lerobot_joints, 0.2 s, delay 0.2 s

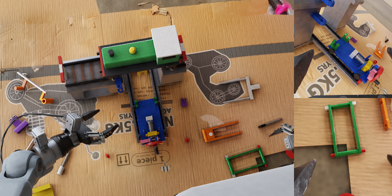R joints -19 14 -87 82 16 24 -20, 150 -375 73, -2 50 -87, 100 -1 -3, 100. L joints 64 -45 8 -72 -51 -5 47, 365 132 146, 38 -86 -35, -71 -51 49, 101. Camera 110 65 1206, 26 -6 -96, -22 -98 0
{"right_j1.pos": -18.7, "right_j2.pos": 13.5, "right_j3.pos": -86.6, "right_j4.pos": 82.2, "right_j5.pos": 16.1, "right_j6.pos": 24.0, "right_j7.pos": -19.9, "right_grip.pos": 99, "left_j1.pos": 64.3, "left_j2.pos": -44.7, "left_j3.pos": 7.7, "left_j4.pos": -71.8, "left_j5.pos": -51.2, "left_j6.pos": -5.1, "left_j7.pos": 47.5, "left_grip.pos": 100}

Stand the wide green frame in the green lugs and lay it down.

{"right_j1.pos": -19.1, "right_j2.pos": 13.4, "right_j3.pos": -87.0, "right_j4.pos": 80.0, "right_j5.pos": 12.3, "right_j6.pos": 27.1, "right_j7.pos": -18.4, "right_grip.pos": 99, "left_j1.pos": 64.3, "left_j2.pos": -44.7, "left_j3.pos": 7.7, "left_j4.pos": -71.8, "left_j5.pos": -51.2, "left_j6.pos": -5.1, "left_j7.pos": 47.5, "left_grip.pos": 100}
